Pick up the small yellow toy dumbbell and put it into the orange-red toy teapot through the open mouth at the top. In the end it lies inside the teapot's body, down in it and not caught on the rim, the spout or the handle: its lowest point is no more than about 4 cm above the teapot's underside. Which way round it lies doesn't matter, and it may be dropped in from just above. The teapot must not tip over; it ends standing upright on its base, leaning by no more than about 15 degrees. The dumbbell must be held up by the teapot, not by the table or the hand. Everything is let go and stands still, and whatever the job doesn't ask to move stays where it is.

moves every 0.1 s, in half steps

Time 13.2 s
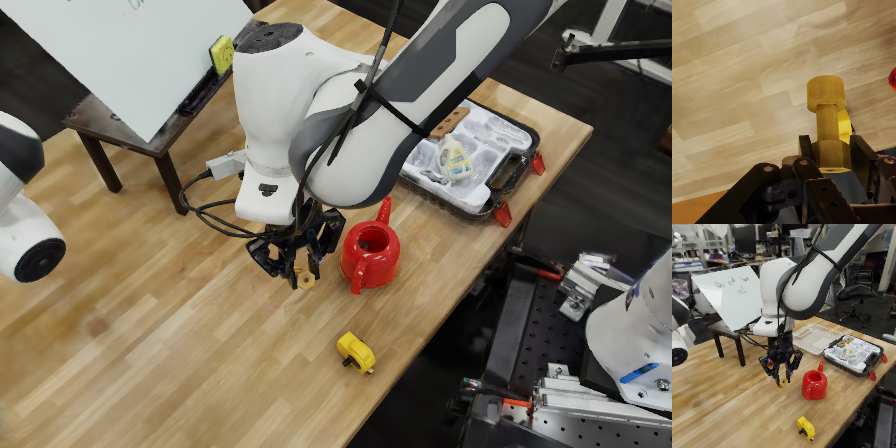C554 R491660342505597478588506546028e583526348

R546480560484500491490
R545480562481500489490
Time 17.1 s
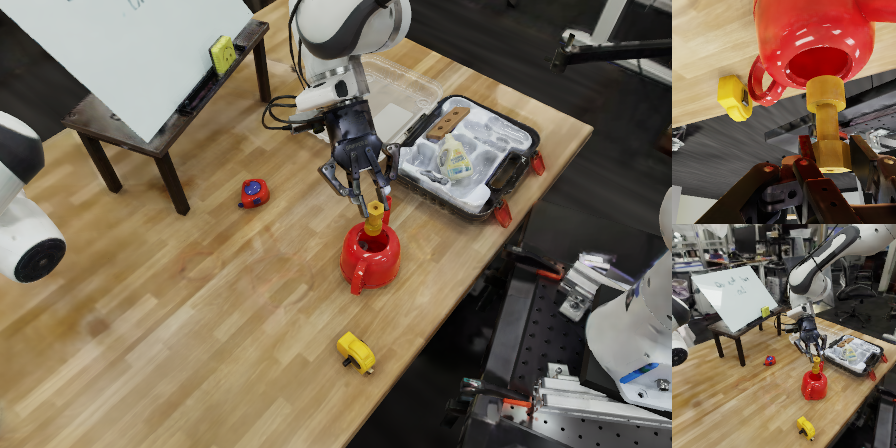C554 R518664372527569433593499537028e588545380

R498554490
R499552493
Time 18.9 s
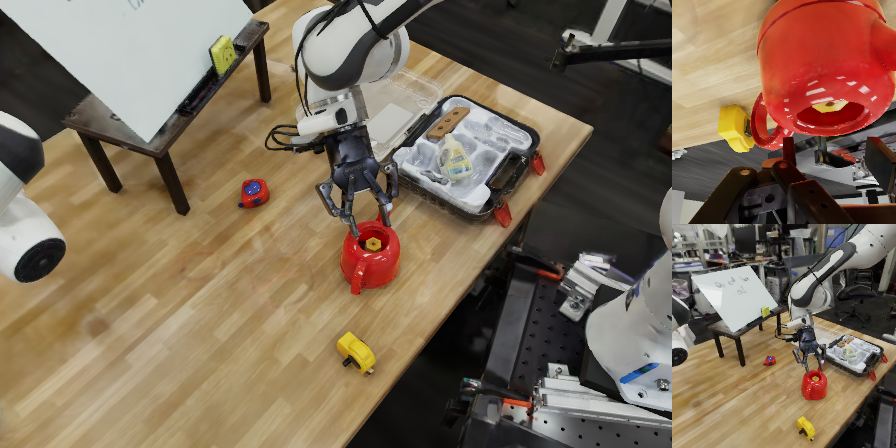C554 R517676371526570434593500536050e587551385

R503500497
hold
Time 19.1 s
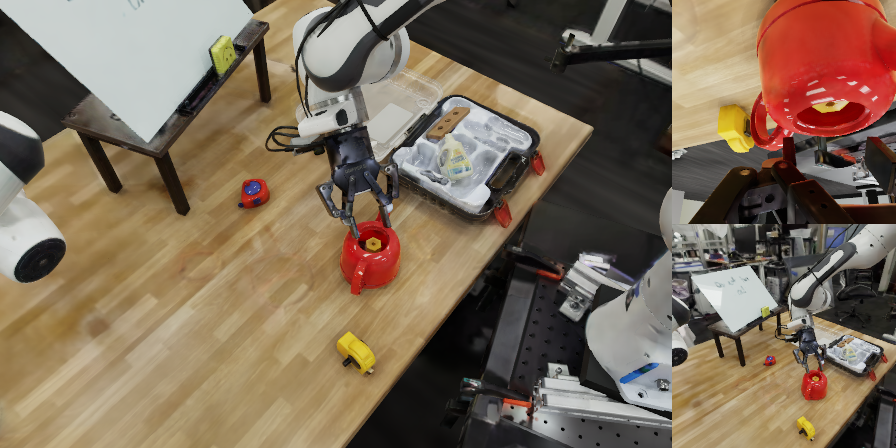C554 R517676371526570434593500536050e587551385

hold
hold
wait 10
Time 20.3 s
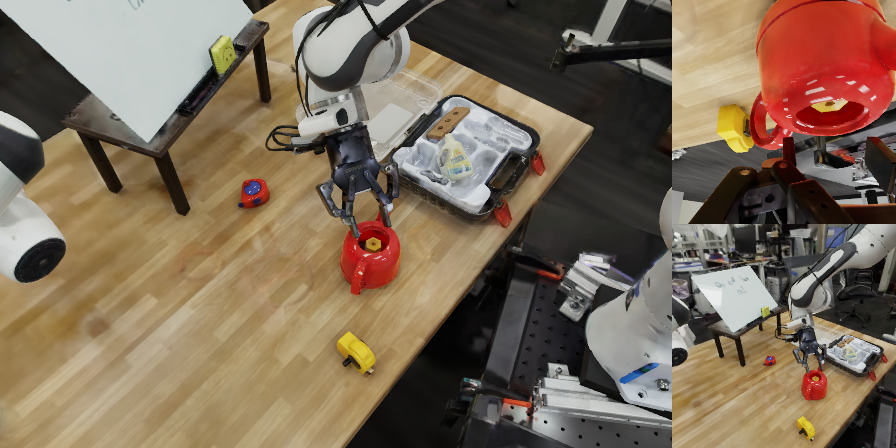C554 R518675371526571434593500537050e587551384

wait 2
R496462509
R491426520
R487390529
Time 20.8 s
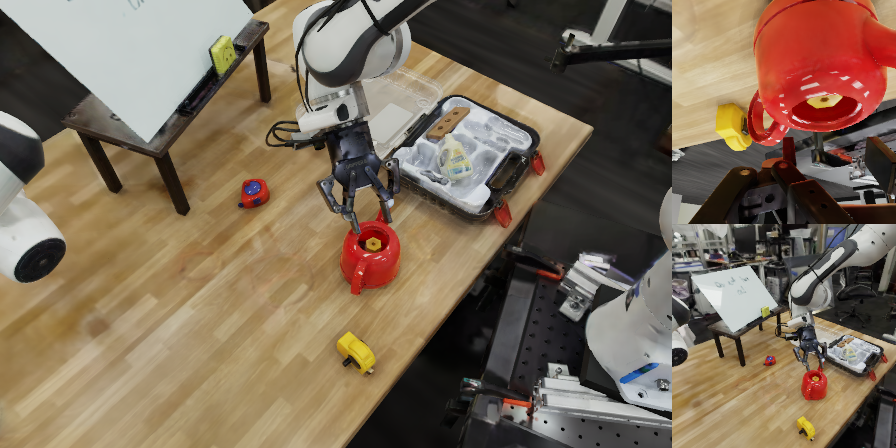C554 R518672373526571435593500537050e588549383

R483362534
R483390523
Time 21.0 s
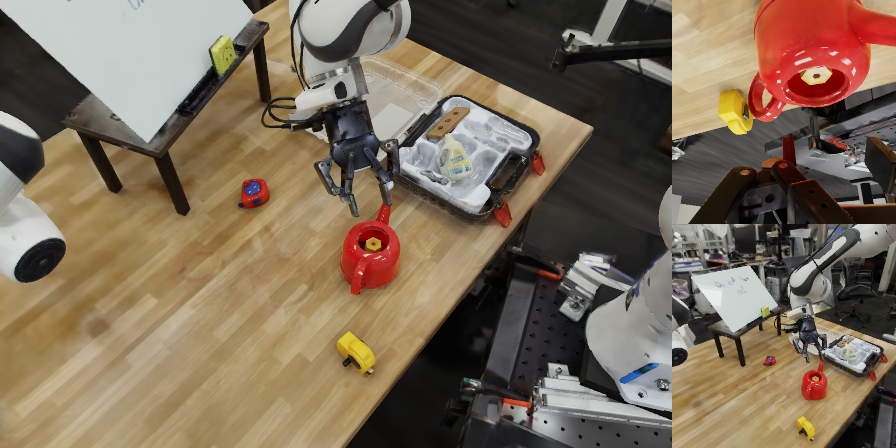C554 R517664376526572436593499537050e589545381

R488426512
R492464499
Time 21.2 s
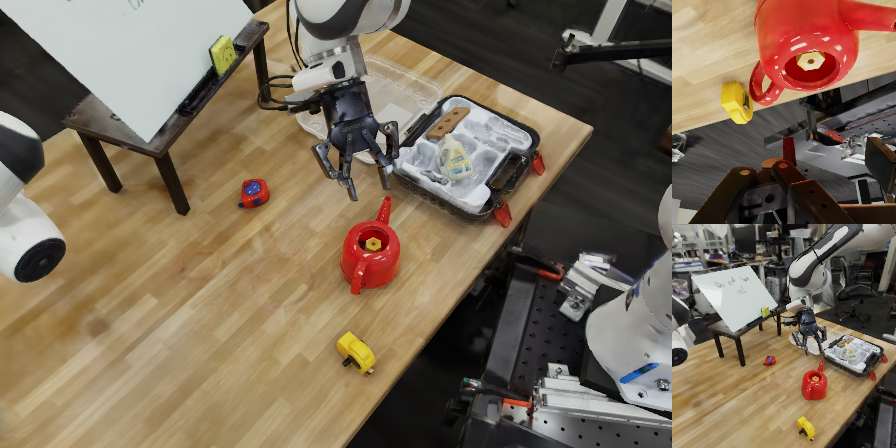C554 R516659377526573437593499537050e589543378

R493484490492500499500
R493490490491502500500
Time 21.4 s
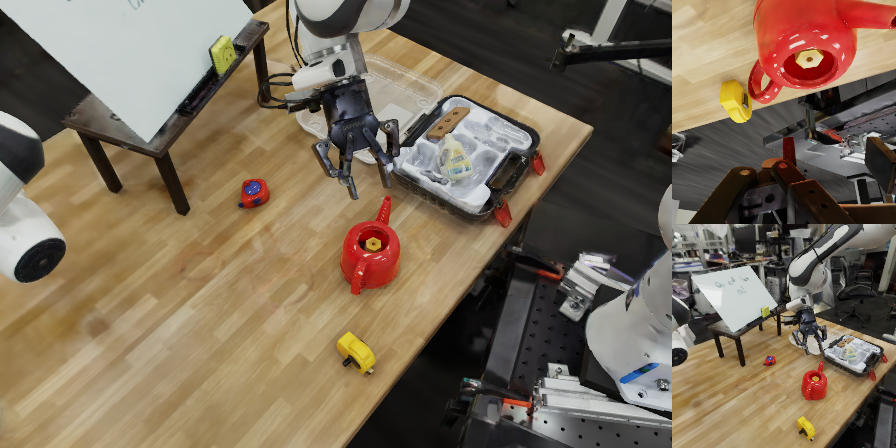C554 R517658377527573437593498537050e590542378

R493490490491502500500
R490492493491502500500
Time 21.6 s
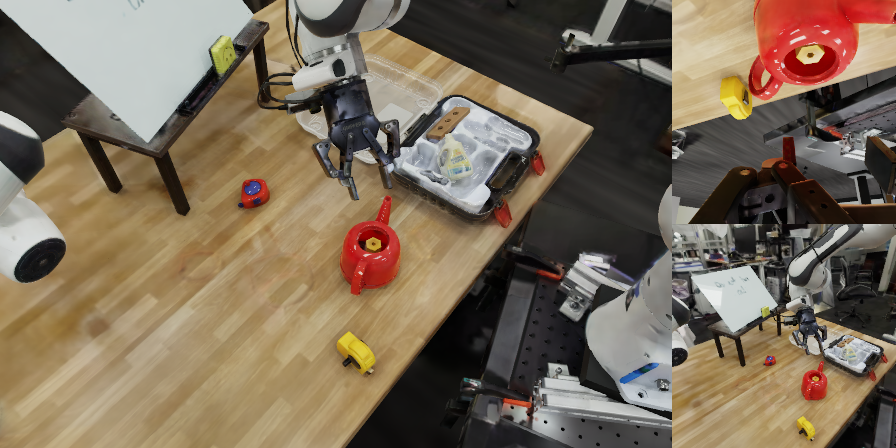C554 R517657376527572436593499537050e590543378

R491494496493502501500
R491496500
